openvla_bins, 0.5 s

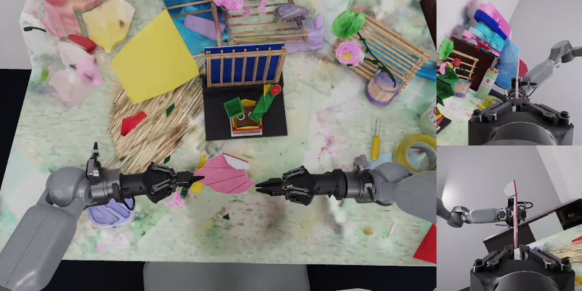R 95 97 1162, -100 5 -7, -8 -76 65, 12. L -38 69 1115, 99 -12 1, 9 74 -66, 2. Camera 1326, 0 -28 -96

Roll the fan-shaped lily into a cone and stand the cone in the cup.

127 128 129 128 125 128 39 128 128 127 128 128 127 0
